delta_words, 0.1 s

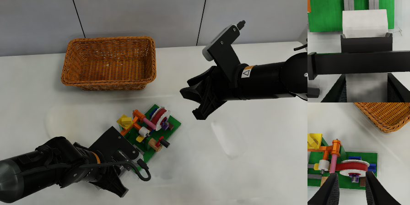R 77 429 297, -65 66 37, 55 8 83, 24. L -110 605 171, 17 96 20, 76 0 -65, 32. Camera 684, 0 85 52, 100 0 0

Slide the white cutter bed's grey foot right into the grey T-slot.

R right 0 close 1 L right 4 away 5 tipaway 0 close 32
